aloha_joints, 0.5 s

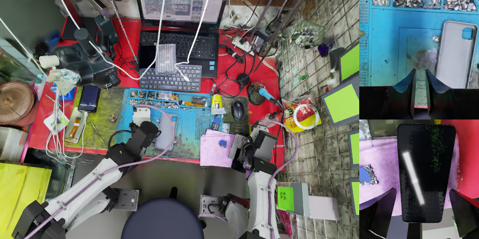R joints -17 64 30 -29 -1 -5, 213 -293 29, 44 -11 -89, -21 -98 2, 86. L joints -35 68 36 -17 -25 -28, 270 111 75, 72 2 -69, 4 -100 2, 15. Camera 79 -26 885, 29 1 -96, 7 -100 1
[-0.605, 1.191, 0.621, -0.296, -0.438, -0.494, 0.17, -0.294, 1.119, 0.531, -0.507, -0.022, -0.081, 0.99]

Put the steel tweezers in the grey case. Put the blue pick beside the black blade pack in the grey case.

[-0.337, 1.120, 0.602, -0.422, -0.380, -0.478, 0.17, -0.295, 1.104, 0.602, -0.569, -0.058, -0.103, 1.00]
